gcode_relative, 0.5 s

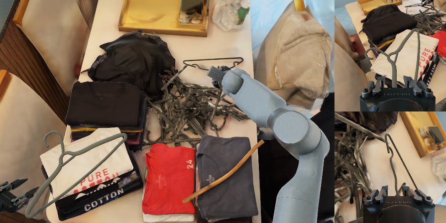R 786 -406 80, 65 -9 -76, 54 -64 55, 33. L 449 338 246, 51 -48 -71, -73 -68 -6, 45. Camera 98 -4 1227, 44 -12 -89, -26 -97 0

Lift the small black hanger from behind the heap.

T1 G91 G1 X17.2 Y-1.9 Z-20.8 A0.0 B0.0 C0.0 S32.7
T2 G91 G1 X0.0 Y0.0 Z0.0 A0.0 B0.0 C0.0 S45.5
